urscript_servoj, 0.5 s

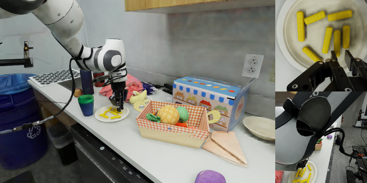R joints 27 37 -5 -97 2 135 94, 624 259 32, 0 0 -100, 95 30 0, 22. Camera 189 -360 432, 62 68 -38, 73 -68 -3
servoj([0.4678, 0.6431, -0.0847, -1.6934, 0.0347, 2.3477, 1.6476])
rq_move(191)

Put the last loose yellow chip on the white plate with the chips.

servoj([0.6043, 0.7068, -0.2710, -1.5282, -0.2126, 2.1203, 1.9571])
rq_move(72)
